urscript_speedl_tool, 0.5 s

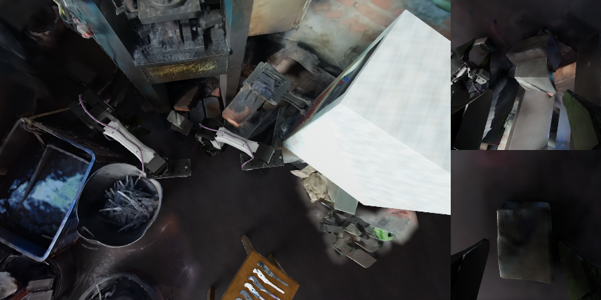R -69 1286 257, -48 85 20, 46 5 89, 84. L -436 1045 327, 30 95 -9, -55 25 80, 86. Camera 1323, 4 98 18, 100 -4 0

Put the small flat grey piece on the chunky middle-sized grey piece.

speedl(in_tool([-0.029, -0.001, 0.002, 0.00, 0.00, 0.00]), a=5) # right
rq_move(8) # right
speedl(in_tool([0.000, 0.000, 0.000, 0.00, 0.00, 0.00]), a=5) # left
rq_move(0) # left
